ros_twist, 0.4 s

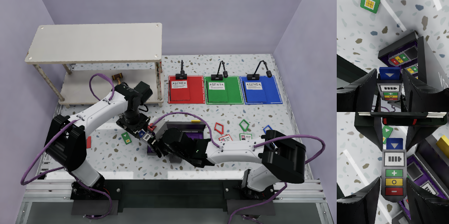R 170 71 117, 51 73 -46, 81 -58 -2, 40. L 212 127 104, -2 5 -100, 80 -60 -4, 43. Camera -176 -5 964, 49 2 -87, 0 -100 -2

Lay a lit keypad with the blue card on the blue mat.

right_twist: {linear: {x: 0.000, y: 0.002, z: 0.003}, angular: {x: 0.01, y: 0.01, z: 0.00}}
right_gripper: {position: 0.000}
left_twist: {linear: {x: 0.001, y: -0.001, z: 0.003}, angular: {x: -0.01, y: 0.00, z: 0.00}}
left_gripper: {position: 0.046}
